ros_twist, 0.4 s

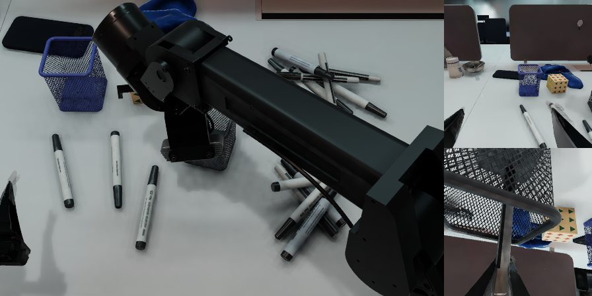R 442 42 127, 65 -9 -76, -2 99 -13, 12. L 247 291 160, 100 -3 -1, -3 -100 1, 88. Camera -24 -16 687, 53 3 -85, 1 -100 -2

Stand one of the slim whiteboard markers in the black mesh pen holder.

right_twist: {linear: {x: -0.001, y: 0.000, z: 0.002}, angular: {x: 0.00, y: 0.00, z: 0.00}}
right_gripper: {position: 0.000}
left_twist: {linear: {x: 0.000, y: 0.000, z: 0.000}, angular: {x: 0.00, y: 0.00, z: 0.00}}
left_gripper: {position: 0.088}
